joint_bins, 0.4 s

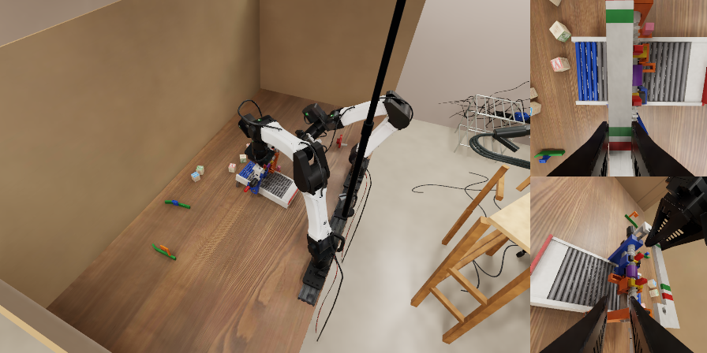R joints 5 64 32 -8 -52 -84, 268 -92 183, 40 82 -40, 70 0 71, 21. L joints -28 108 102 -69 9 66, 357 34 193, 16 -27 -95, -98 5 -18, 18. Camera -65 832 1046, 31 -62 -72, -90 -44 0

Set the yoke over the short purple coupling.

128 128 128 128 128 128 59 128 131 125 131 128 127 0
